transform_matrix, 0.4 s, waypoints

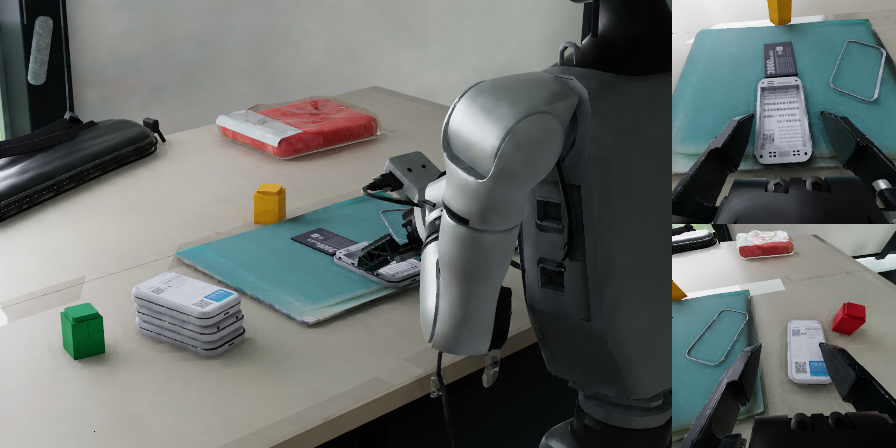R 281 -205 54, 85 -19 -48, -22 -97 -1, 64. L 281 0 24, 80 0 -60, -1 -100 -1, 74. Camera -626 849 550, 71 -60 -37, -65 -76 0
right matrix: 0.470 -0.224 0.854 0.281 -0.114 -0.975 -0.193 -0.205 0.875 -0.007 -0.484 0.054; gripper: 0.064
left matrix: 0.595 -0.013 0.803 0.281 -0.019 -1.000 -0.002 0.000 0.803 -0.014 -0.595 0.024; gripper: 0.074

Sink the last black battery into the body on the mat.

right matrix: 0.526 -0.127 0.841 0.310 -0.069 -0.992 -0.107 -0.136 0.848 -0.002 -0.531 0.050; gripper: 0.063
left matrix: 0.581 0.004 0.814 0.283 -0.007 -1.000 0.010 0.033 0.814 -0.012 -0.581 0.063; gripper: 0.075
